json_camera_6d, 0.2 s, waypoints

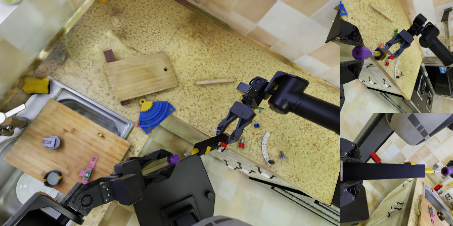R 208 110 690, -57 82 10, -60 -49 63, 32. L 3 144 523, 76 -13 63, 26 96 -12, 26. Camera 799, 14 -19 -97
{"right": {"position": [0.208, 0.110, 0.690], "rotation": [-0.561, -0.295, -0.773, -0.604, -0.493, 0.626], "gripper": 0.032}, "left": {"position": [0.003, 0.144, 0.523], "rotation": [0.592, -0.256, -0.764, 0.264, 0.957, -0.116], "gripper": 0.026}}

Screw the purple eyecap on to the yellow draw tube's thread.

{"right": {"position": [0.208, 0.110, 0.690], "rotation": [-0.564, -0.307, -0.766, -0.596, -0.491, 0.635], "gripper": 0.000}, "left": {"position": [0.006, 0.144, 0.523], "rotation": [0.595, -0.255, -0.762, 0.263, 0.958, -0.115], "gripper": 0.000}}
